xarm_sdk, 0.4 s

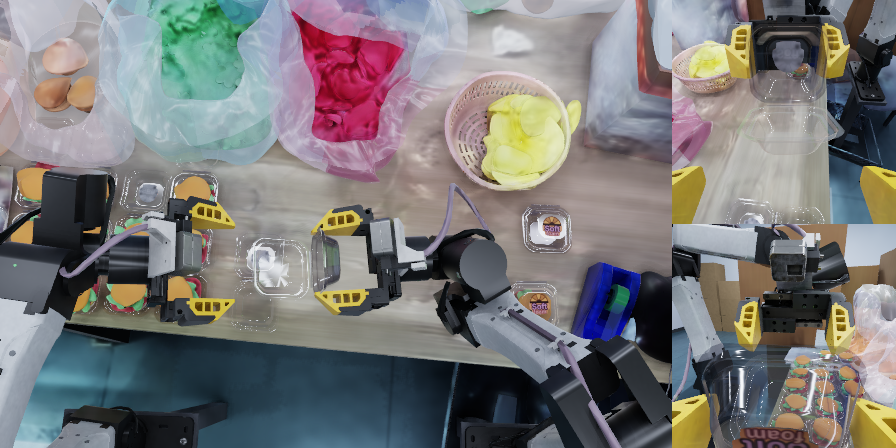R 238 13 253, -11 98 16, 99 11 0, 72. L 234 133 257, 7 -92 -38, -100 -8 2, 90. Camera 107 -8 953, 25 1 -97, 3 -100 0
right.set_servo_cartesian([238.2, 12.8, 253.1, -0.8, -80.7, -83.0])
right.set_gripper_position(655)
left.set_servo_cartesian([234.0, 132.6, 257.1, 177.2, -67.9, -82.7])
left.set_gripper_position(812)

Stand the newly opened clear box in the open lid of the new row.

right.set_servo_cartesian([241.9, 11.8, 254.8, -6.5, -80.1, -78.3])
right.set_gripper_position(635)
left.set_servo_cartesian([233.9, 132.5, 257.3, 177.2, -68.0, -82.8])
left.set_gripper_position(815)
